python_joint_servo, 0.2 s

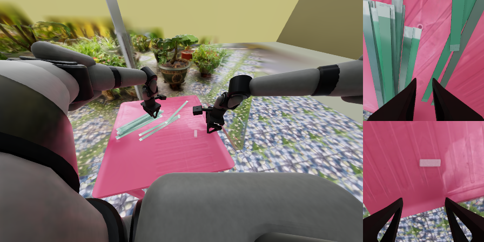R joints -83 48 -86 -116 40 50 -36, 409 -83 99, 2 18 -98, 99 -10 0, 67. L joints -76 33 -79 -69 59 67 -27, 524 229 64, 0 0 -100, -61 -80 0, 26. Torso joints 280. Base. Camera 67 62 500, 69 -1 -73, 0 -100 1
right.servo_j([-1.452, 0.843, -1.507, -2.020, 0.703, 0.878, -0.633])
right.gripper.move(0.067)
left.servo_j([-1.334, 0.580, -1.373, -1.200, 1.034, 1.166, -0.477])
left.gripper.move(0.026)
torso.move(0.280)
base.move(0.000, 0.000, 0.000)

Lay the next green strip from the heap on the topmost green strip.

right.servo_j([-1.462, 0.861, -1.510, -2.028, 0.701, 0.874, -0.638])
right.gripper.move(0.068)
left.servo_j([-1.355, 0.650, -1.425, -1.239, 0.972, 1.106, -0.559])
left.gripper.move(0.027)
